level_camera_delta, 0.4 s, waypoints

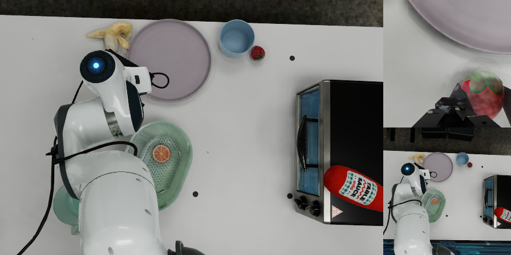R -164 996 172, 0 100 0, 82 0 -57, 40. Camera 1013, 3 100 9, 100 -3 0

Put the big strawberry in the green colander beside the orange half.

R500490501500500500460
